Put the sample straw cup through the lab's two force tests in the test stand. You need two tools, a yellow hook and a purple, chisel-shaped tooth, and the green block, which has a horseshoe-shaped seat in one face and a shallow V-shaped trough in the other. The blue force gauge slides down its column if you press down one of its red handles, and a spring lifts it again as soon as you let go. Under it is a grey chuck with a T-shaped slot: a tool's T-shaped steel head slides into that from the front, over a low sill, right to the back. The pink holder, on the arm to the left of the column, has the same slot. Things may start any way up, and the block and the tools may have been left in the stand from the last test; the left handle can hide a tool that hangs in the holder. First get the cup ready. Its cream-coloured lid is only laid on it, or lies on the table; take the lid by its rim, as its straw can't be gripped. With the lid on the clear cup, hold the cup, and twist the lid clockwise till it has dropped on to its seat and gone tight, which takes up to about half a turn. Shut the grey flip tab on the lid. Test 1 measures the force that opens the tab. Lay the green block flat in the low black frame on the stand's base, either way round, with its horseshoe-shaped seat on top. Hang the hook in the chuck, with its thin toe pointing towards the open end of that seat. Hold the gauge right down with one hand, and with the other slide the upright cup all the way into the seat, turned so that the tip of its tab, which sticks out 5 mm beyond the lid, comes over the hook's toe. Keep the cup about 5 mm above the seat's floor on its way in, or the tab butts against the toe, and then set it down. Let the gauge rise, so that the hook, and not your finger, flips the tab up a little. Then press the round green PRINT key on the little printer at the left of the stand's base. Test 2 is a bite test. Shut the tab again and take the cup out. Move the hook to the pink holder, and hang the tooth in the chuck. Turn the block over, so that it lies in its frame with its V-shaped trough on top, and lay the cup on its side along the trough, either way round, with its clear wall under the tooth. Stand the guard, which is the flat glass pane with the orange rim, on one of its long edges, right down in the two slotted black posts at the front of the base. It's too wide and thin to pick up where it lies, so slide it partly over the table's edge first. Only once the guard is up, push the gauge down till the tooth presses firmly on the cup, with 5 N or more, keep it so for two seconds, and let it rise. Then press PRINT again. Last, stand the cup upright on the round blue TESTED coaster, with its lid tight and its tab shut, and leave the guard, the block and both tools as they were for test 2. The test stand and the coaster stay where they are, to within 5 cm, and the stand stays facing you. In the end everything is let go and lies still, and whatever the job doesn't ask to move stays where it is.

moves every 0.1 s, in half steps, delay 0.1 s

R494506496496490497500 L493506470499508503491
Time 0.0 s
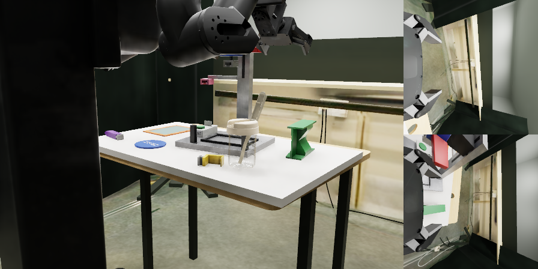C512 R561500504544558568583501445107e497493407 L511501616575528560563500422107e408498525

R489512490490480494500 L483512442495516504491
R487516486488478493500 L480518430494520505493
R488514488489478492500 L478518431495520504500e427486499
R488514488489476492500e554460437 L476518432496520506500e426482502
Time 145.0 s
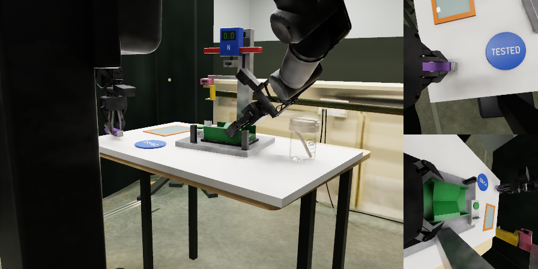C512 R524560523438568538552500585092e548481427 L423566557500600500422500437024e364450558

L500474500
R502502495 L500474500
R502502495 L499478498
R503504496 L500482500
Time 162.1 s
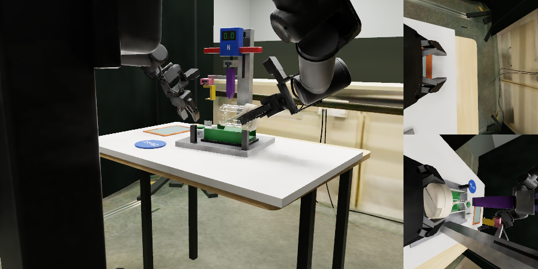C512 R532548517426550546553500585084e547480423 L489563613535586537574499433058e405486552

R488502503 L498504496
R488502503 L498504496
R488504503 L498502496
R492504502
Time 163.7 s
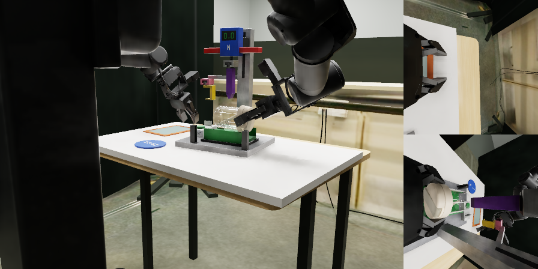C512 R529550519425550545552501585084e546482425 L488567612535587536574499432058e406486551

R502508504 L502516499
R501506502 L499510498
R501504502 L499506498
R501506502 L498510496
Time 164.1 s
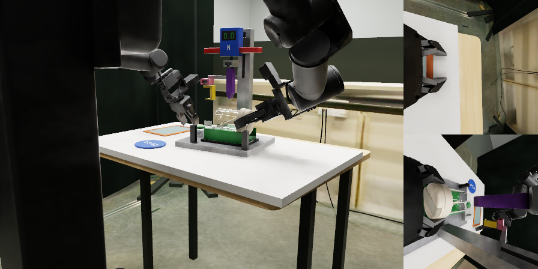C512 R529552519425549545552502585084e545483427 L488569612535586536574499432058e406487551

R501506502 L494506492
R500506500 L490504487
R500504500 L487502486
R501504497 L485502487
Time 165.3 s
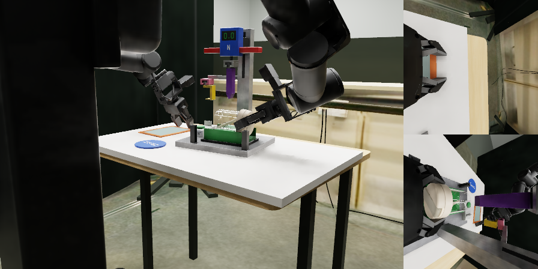C512 R529553520425548545552501585084e545483428 L483570606535586536574499432058e400488548

L492502493
L496502497
hold
hold
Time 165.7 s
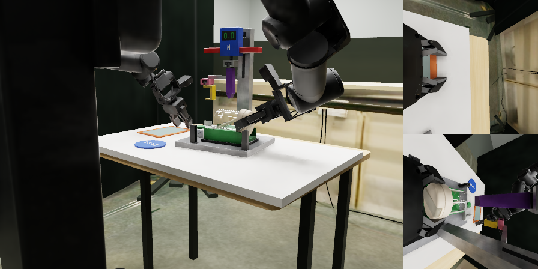C512 R529553520425548545552501585084e545483428 L482570605535586536574499432059e398488547

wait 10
R501502497499500498516 L492500493
R501502497499500498516 L484502485
R501500497500500500513 L482502480
L481502478
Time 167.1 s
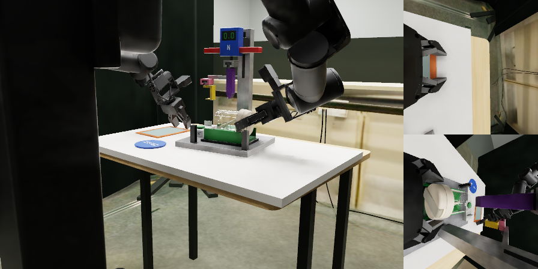C512 R529553519425549545552501586096e545483428 L480570604535586537574499433059e396487546

R509492496 L470502465
R516486492 L458502454
R522482490 L454502449
R523480492 L453502447
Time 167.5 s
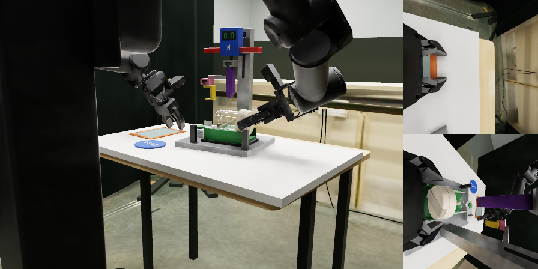C512 R531553518425549544552502586099e546483427 L474570597535586537574499433059e388487542

R535474481 L453502447
R550468470 L451502448
R558476459500502496500 L451502448
R553488453497502495500 L453502447
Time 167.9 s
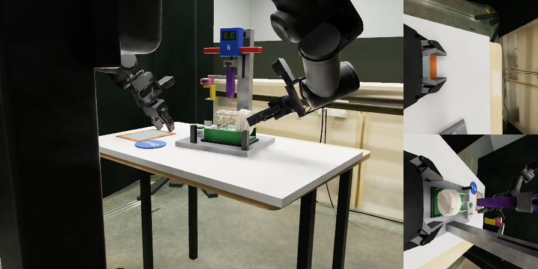C512 R539549513425549544552502586099e548480424 L464570588535586537574499433059e378483537

R538502444497500493500 L453502447
R529512440496502491500 L453502447
R508524438496502491500 L453502447
R493528439496500491500 L453502447
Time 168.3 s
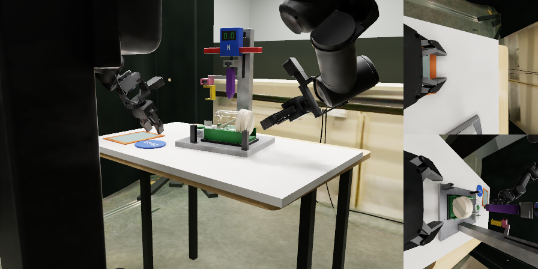C512 R546551501429555543553501585099e550476417 L455570579535586537574499433059e368479532

R482532440496498491500 L453502447
R481532441496498491500 L453502447e463476464
R485518463 L470502465e479488475
R492502488 L473502466
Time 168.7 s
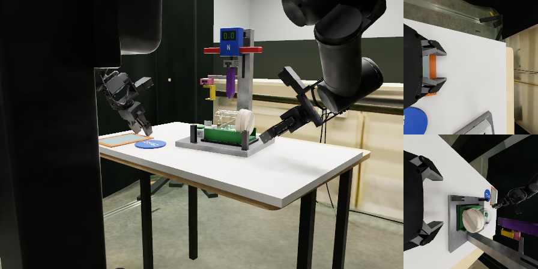C512 R543557489432561541553501585099e550474410 L446570570535586537574499433059e361474527

R499496503 L469502464
R499496503 L471502463
R499496503 L477502471
R499496503 L481502474
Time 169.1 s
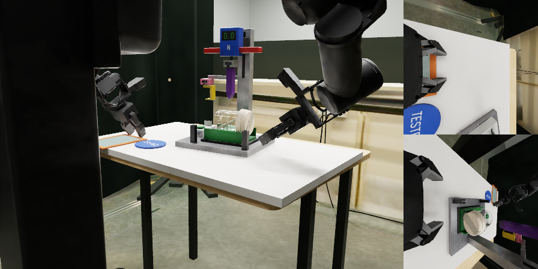C512 R543558489432561541552501585099e549474409 L440570564535586537574499433059e357470523

R499496503 L489502481
R499496503 L491502482
R501496502 L490502483
L489502481
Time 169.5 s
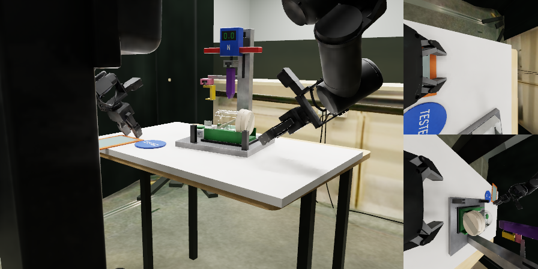C512 R543558489432561541552501585099e549474409 L438570562535586537574499433059e356469522

L493502486
L494502487
L491502486
L490502483
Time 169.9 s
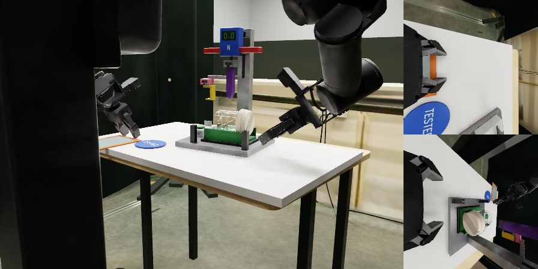C512 R543558489432561541552501585099e549474409 L437570561535586537574499433059e355467521

L490502483
L494502487
L498502492
L501502493
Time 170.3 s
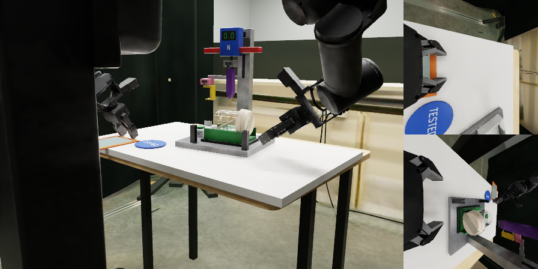C512 R543557489432561541552501585099e549473409 L435570560535586537574499433059e354466521

L501502493
L501502493
L501502493
L501502493
L501502493
L501502493
L501502493
L499502494
L499502494
L501502493
L502480495
L500458496
L500452504501496493474
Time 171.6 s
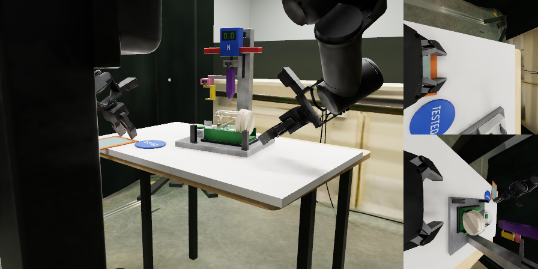C512 R543557489432561541552501585099e549473409 L434568558534587536574499433059e353465521

L495462504502492490474
L480472494500484482482
L472472491501478475495
L458478487500474476500
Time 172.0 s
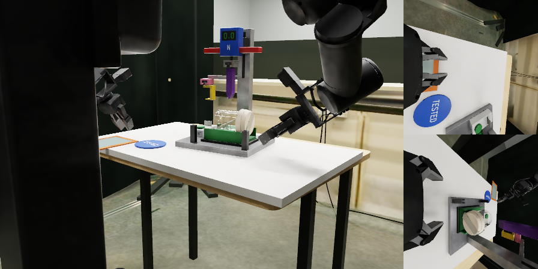C512 R543557489432561541552501585099e549473409 L432561558540583539579491439034e349459517

L457480489499472474500
L458480491499472474500
L455480490500472476500
L456478492501472475500
